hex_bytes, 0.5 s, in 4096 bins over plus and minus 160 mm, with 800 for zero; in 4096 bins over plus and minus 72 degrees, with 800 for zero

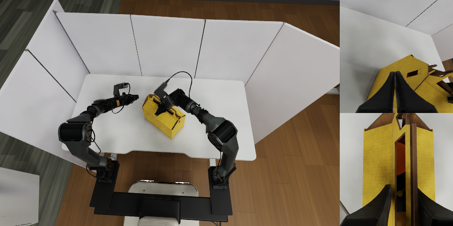R -37 867 484, -32 91 27, 64 -1 77, 25. L -190 870 551, 65 50 57, 73 -61 -30, 0. Camera 1067, 1 89 46, 100 -1 0

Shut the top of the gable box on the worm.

7D57FD868806803805D51800800800800800800FFF
